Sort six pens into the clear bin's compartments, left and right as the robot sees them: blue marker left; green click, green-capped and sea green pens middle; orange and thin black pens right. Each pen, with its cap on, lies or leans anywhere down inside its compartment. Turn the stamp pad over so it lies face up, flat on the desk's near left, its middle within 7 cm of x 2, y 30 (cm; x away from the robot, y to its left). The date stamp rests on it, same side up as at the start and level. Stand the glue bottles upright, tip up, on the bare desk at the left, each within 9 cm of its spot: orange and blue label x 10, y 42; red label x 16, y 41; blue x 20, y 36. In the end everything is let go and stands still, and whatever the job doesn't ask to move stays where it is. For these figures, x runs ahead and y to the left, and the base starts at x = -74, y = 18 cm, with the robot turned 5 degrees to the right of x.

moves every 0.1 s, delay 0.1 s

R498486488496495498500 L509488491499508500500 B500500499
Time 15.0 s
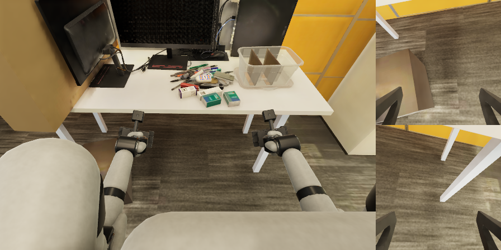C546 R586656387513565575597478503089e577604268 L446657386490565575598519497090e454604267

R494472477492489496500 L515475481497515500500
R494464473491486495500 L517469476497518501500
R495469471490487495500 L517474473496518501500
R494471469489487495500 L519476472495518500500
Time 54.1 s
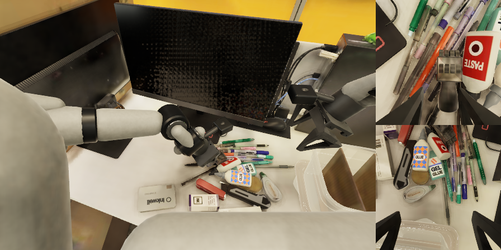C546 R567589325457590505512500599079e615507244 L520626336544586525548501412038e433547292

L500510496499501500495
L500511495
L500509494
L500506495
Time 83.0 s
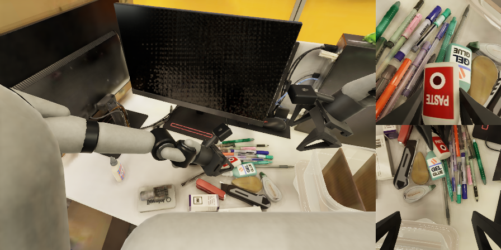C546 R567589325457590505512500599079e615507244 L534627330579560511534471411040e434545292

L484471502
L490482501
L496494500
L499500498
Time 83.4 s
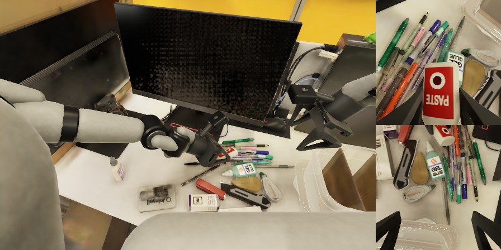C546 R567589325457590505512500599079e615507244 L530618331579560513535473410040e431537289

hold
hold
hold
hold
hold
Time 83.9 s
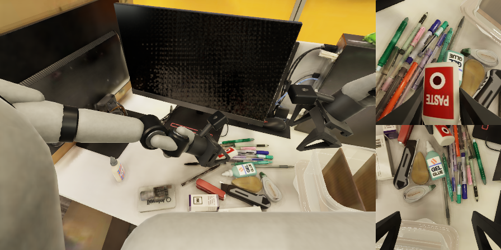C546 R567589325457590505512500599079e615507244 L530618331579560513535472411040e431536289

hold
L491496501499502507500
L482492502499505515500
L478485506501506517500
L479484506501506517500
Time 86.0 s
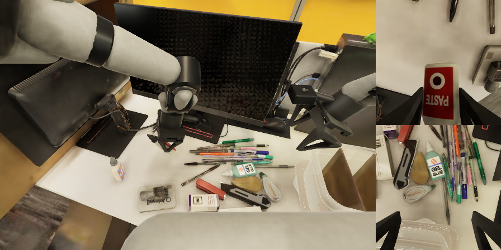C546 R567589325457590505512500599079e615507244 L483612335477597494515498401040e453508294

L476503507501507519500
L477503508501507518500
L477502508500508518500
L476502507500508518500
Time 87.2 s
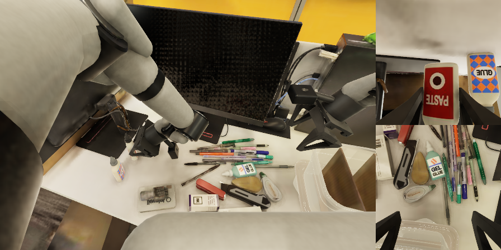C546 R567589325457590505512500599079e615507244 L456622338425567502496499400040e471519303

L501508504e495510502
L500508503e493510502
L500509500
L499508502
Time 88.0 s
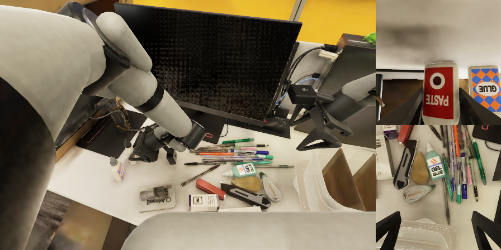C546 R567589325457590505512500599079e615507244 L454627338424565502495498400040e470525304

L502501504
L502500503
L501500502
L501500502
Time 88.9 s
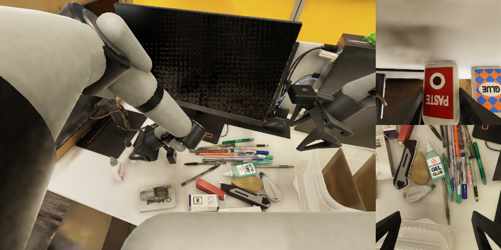C546 R567589325457590505512500599079e615507244 L454627339424565504494499400044e470525304

L500500500500500500507
hold
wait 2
L515483499
L529465498
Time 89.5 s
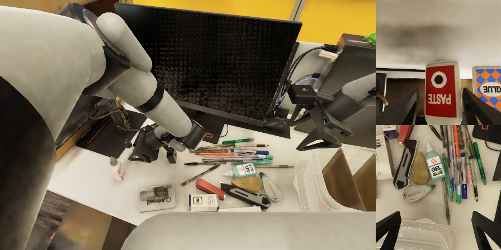C546 R567589325457590505512500599079e615507244 L455626339424565504493499400051e470524304

L540462498501499493500
L541471496502499488500
L530486492501497484500
L520495494502496483500
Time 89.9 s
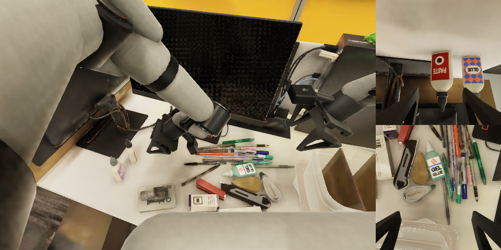C546 R567589325457590505512500599079e615507244 L473615338433574506493501400051e472514301

L517499493501496482500
L521502491500497482500
L521503490500497482500
L521503491500497481500
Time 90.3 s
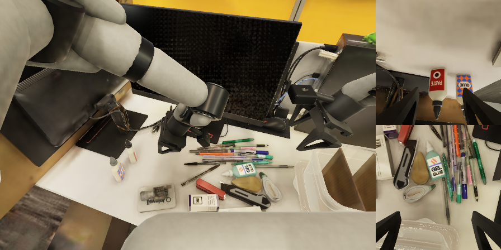C546 R567589325457590505512500599079e615507244 L482613336454589506497505400051e461512299

L521503491500496481500e474503493
L521503491500496481500e476505493
L523502491500497481500
L523502491500497481500
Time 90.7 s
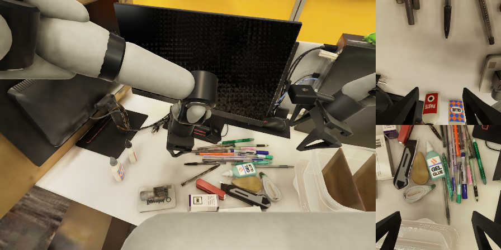C546 R567589325457590505512500599079e615507244 L492614333480598506502507400051e450514296

L522503491500497482500
L523502491500497481500
L523502491500497481500
L522502492500497481500
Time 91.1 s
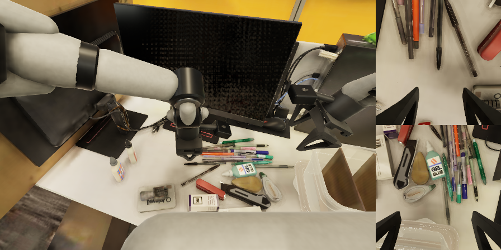C546 R567589325457590505512500599079e615507244 L503614331507599508506507400051e441518293

L523502491500497481500
L524501491500497481500
L524501491500497481500
L524501492500497482500
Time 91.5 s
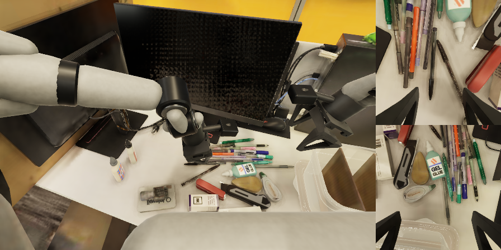C546 R567589325457590505512500599079e615507244 L514614328533594510511507401051e434524290

L523501492499497482500
L524501492500497481500e486525493
L524502493500497481500e488529493
L524505492500497482500
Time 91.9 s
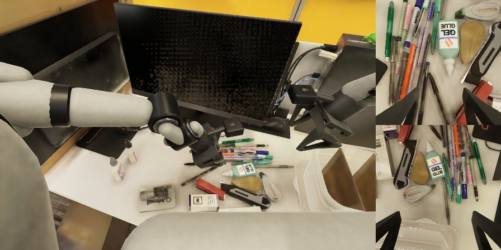C546 R567589325457590505512500599079e615507244 L525613325557581512515504401051e430531288

L514504495500498489500
L510507498500499495500
L511509501500499497500
L511512500500499497500
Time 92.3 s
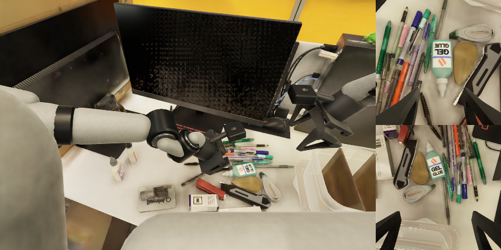C546 R567589325457590505512500599079e615507244 L530616324567573514519502402051e428539287

L512508499500500497500
L509506500500500497500
L508505501
L507505501
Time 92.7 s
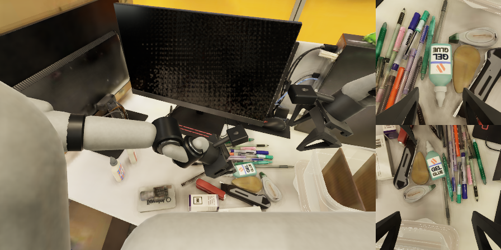C546 R567589325457590505512500599079e615507244 L534619324569571514519501402051e430543289

L508505501500500498500
L507505500
L505504500
L504501500
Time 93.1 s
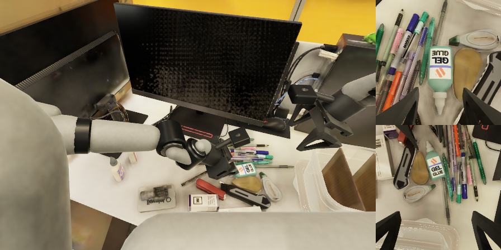C546 R567589325457590505512500599079e615507244 L536621324570570514519500402051e431546290

L502500501
hold
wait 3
L508510502500499500494
L513517504500499501494
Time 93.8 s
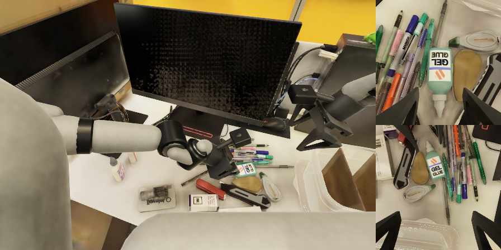C546 R567589325457590505512500599079e615507244 L537622324570569514519501402050e432547290

L513515500
L511511500
L508511502
L507511502499500502500
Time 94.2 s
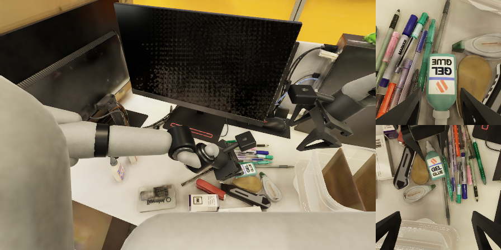C546 R567589325457590505512500599079e615507244 L542627326570570515520501402045e436552293

L506509500
L504504500
L503505499
L502507501
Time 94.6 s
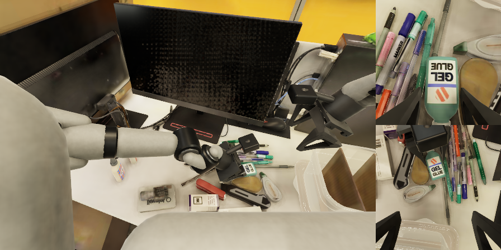C546 R567589325457590505512500599079e615507244 L544630326570570514520500402045e439555294

L504508500
L504507500
L503507499
L500505499
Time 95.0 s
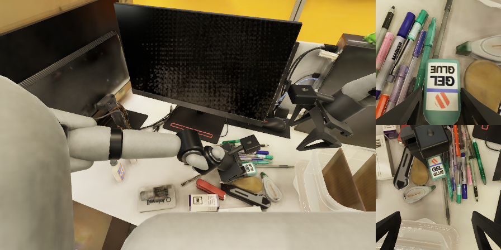C546 R567589325457590505512500599079e615507244 L545632327569570514520500402045e440557295

L500502498
L499501499
L499501499
L499501499
L499501498
L499501498
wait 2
L500501500500500500494
L500501500500500500494
L500501499500500500488
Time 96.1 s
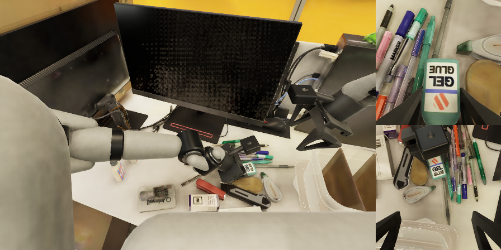C546 R567589325457590505512500599079e615507244 L546632327569571514520500402042e441557295

L500500500500500500494
L500500500500500500488
L500501500500500500494
L500500500500500500494
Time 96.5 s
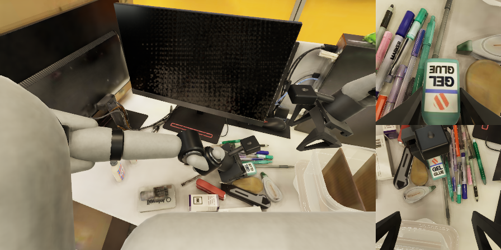C546 R567589325457590505512500599079e615507244 L546632327569571514520500402041e441557295

L496488499500500500494
L492477498500500500504
L490469500
L488470502
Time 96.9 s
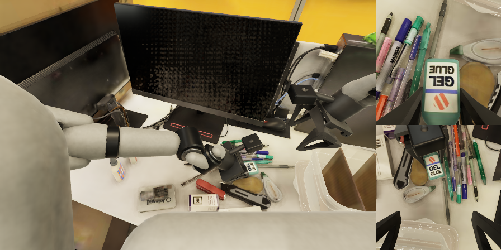C546 R567589325457590505512500599079e615507244 L545627325570570513518500402041e439554294

L492481503
L497492505
L499498503
L499498502
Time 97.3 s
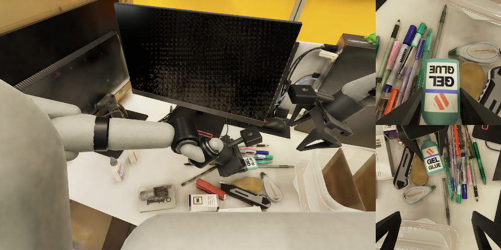C546 R567589325457590505512500599079e615507244 L543621325570570514518501402041e436549293

L499498502
L499499502
L499499503
L500499502
L500499502
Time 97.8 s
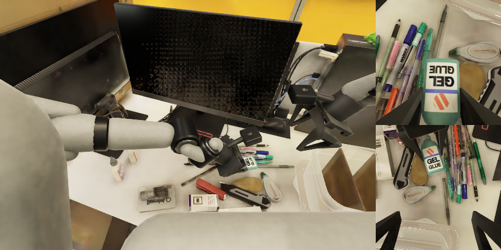C546 R567589325457590505512500599079e615507244 L543621325570570514519500402041e436549294

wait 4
L489495503500502508500
L478490507501504516500
L476484510502505518500
L477483508501506517500
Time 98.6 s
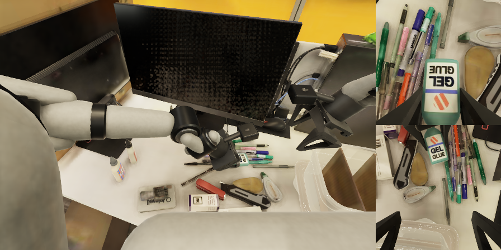C546 R567589325457590505512500599079e615507244 L536619328558580514517505402041e437542295

L477486507500506518500
L477487507500505518500
L478489506500506518500
L476492506500506518500
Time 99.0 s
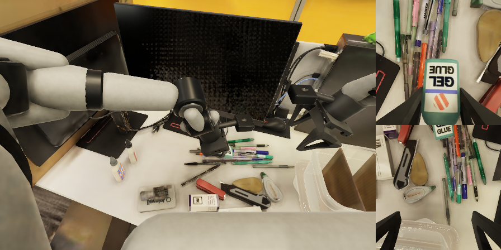C546 R567589325457590505512500599079e615507244 L524613333536592512510509401041e440530296

L474495508501506519500
L472499507500506519500
L473500508500506519500
L472500509501505519500
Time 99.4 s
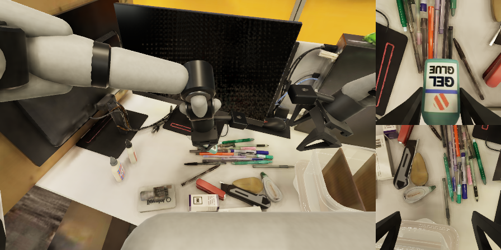C546 R567589325457590505512500599079e615507244 L513611337512599511500511401041e445520297

L472503509501505519500e517488503
L471504509500506519500
L471505508500506519500
L471504509500505519500
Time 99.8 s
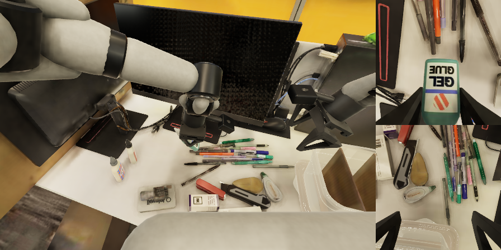C546 R567589325457590505512500599079e615507244 L501612341486598512491510401041e453514298

L472503510501505519500
L471503510501506520500
L471504509500506520500
L472503510500505519500
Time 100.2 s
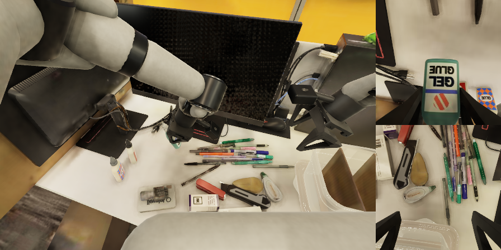C546 R567589325457590505512500599079e615507244 L486613346458590515481507402041e463511299

L472503511500505519500
L471504510500505520500
L476511508500504515500
L484516506500503510500
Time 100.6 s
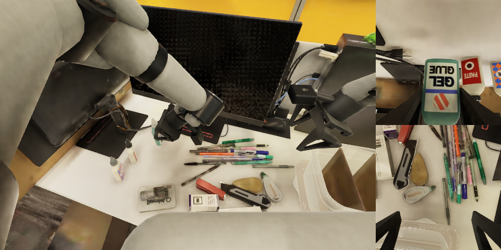C546 R567589325457590505512500599079e615507244 L475615350440578518475503403041e470512300

L486518503499503507500
L488516499499502506500e498517506
L492511500499501504500e497514504
L494511497
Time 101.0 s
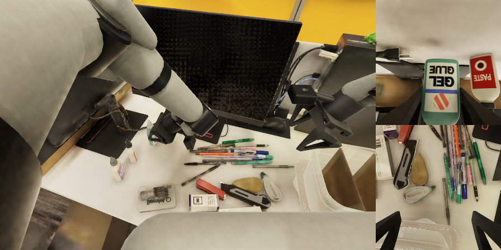C546 R567589325457590505512500599079e615507244 L470620352434572521472502404041e472518302

L497510499
L498511499
L497511499
L498510498
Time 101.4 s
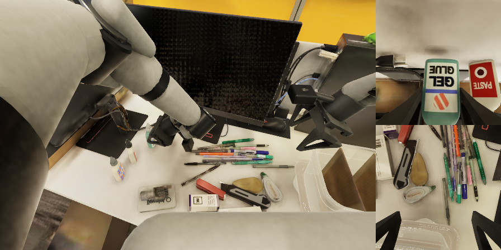C546 R567589325457590505512500599079e615507244 L469623352433572519473501404041e471521303

L498510498
L498508499e494511502
L499505500e494508501
L498504495
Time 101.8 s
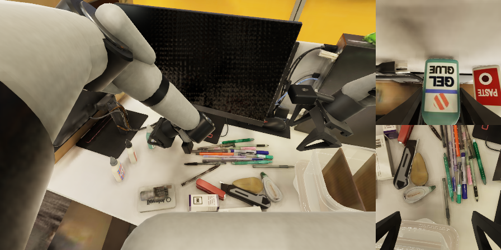C546 R567589325457590505512500599079e615507244 L469625353433571522471501404041e471523304

L498502496
L499502497
L499502497
L500502498
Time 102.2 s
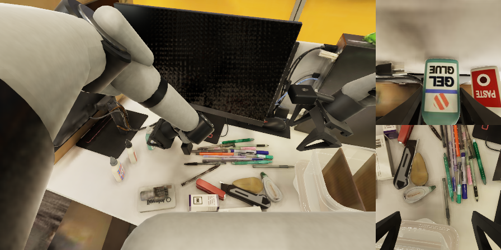C546 R567589325457590505512500599079e615507244 L468626353432571521471501404041e470524304

hold
hold
hold
hold
R502513507500500496495 L500501499500500500515
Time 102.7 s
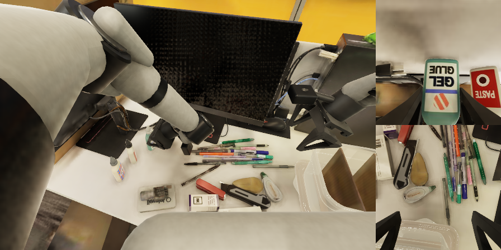C546 R567589325457590505512500599079e615508246 L468626353432570521471500404041e470524304

R504526514499500493495 L500501499500500500515
R505532517498501492490 L500500500500500500510
R505532517498501492490 L508487498
R504531517499500491490 L517475496
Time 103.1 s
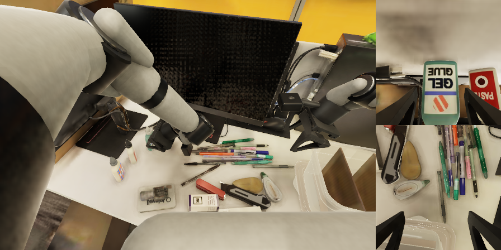C546 R569598329466594503512501599067e616512253 L469626352432571520471500404055e471524304

R504532517499500491490 L523467497
R502521510500500495490 L514478500
R503522509500501496490 L512479495500500499500
R506529513499501493490 L511474490499499498500
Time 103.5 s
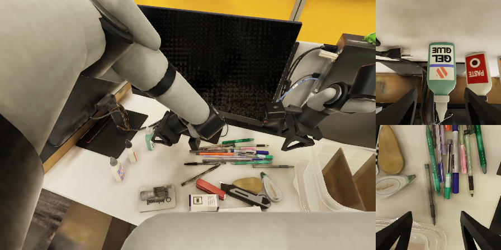C546 R570608335475597503512500599051e616519263 L475617350432571520471500404055e472516302

R505535513498501493490 L514466491501499497500e495474489
R499537506499500496490 L498468490501496494500e478474486
R500539502500500498490 L484474484499494490500
R501539499499500499490 L478476485499493489500
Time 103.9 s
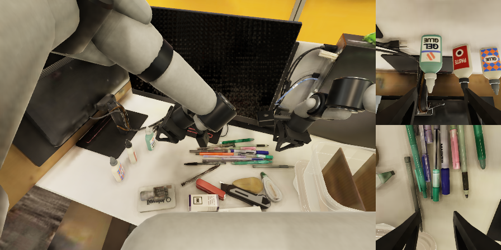C546 R571622340483598503513499599033e614526270 L477605342438577515476499403055e466507296

R501524499499500499490 L479476485500494489500
R499509499499500500490 L480475484500494488500
R500502501500500500492 L481477485500494489500
L480477486500494489500
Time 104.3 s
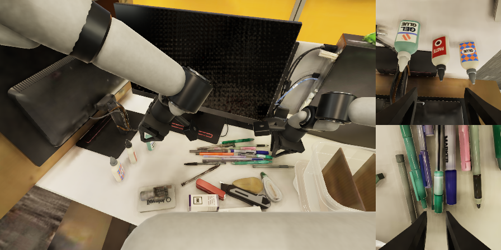C546 R572628339483599501513501599019e614531273 L470598335449585508484500401055e453499287

L483478485500495488500
L483478487500494489500
L489485493501496494500
L493488493500498495500
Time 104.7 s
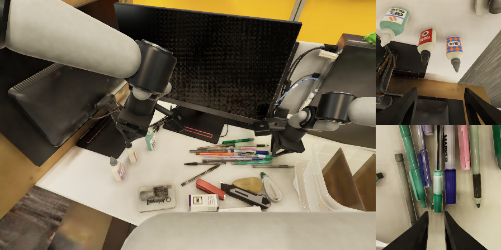C546 R572628339484599501514501599017e614531273 L462589330462592504492502400055e441493272

L494490490499498494500
L491489490499497494500
L492491493500497496500
L495493494500498497500
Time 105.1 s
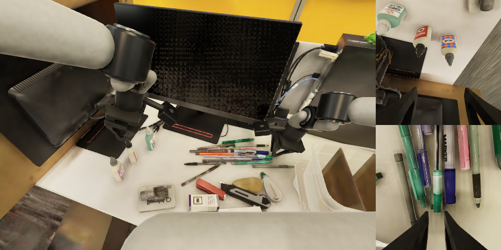C546 R572628339484599501514501599017e614531273 L461586327468595503494501400055e437492265

L497494495499499497500
L497494495500499497500
L497495495500499497500
L497496495499499497500
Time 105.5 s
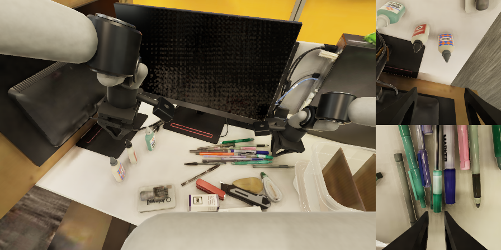C546 R572628339484599501513501599017e614531273 L460583325471596503495501400055e435491260

L496497495499498497500
L497499497
L499500498
L501501498
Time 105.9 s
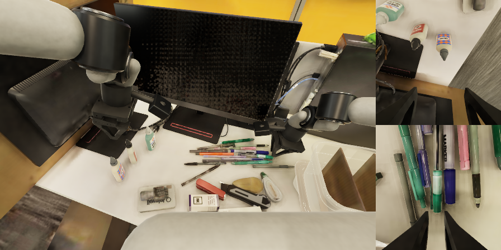C546 R572628339484599502513501599017e614531273 L459582325474596502497501400055e434491257

hold
hold
hold
hold
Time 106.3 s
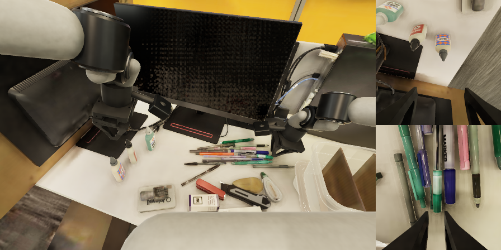C546 R572628339484599502513501599017e614531273 L459582324474597501497501400055e434491257

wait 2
R498502500500500501500
R497504500501501502500
R497508499
R498510497499500502500
R498510498
